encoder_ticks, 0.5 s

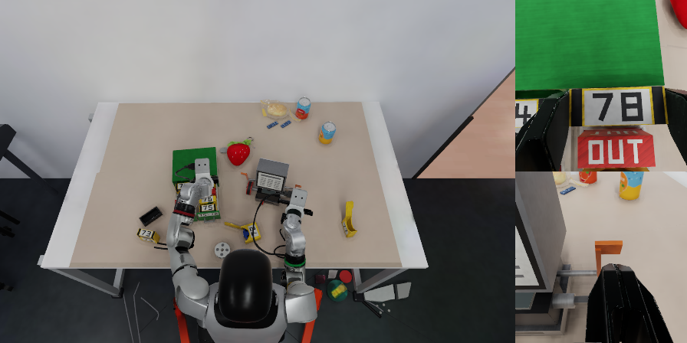R joints -34 -2 -5 -26 15 68 -26, 392 -156 123, 93 -18 -33, -20 -98 0, 0. L joints -73 37 -23 36 -80 62 43, 446 185 98, 65 12 -75, 16 -99 -2, 62. Camera -108 -15 1107, 51 1 -86, 5 -100 2
1656,2029,1988,1752,2216,2819,1749,0,1222,2472,1790,2458,1135,2758,2543,62

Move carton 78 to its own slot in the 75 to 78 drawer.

1656,2029,1988,1752,2216,2819,1749,0,1230,2470,1785,2463,1143,2751,2531,59
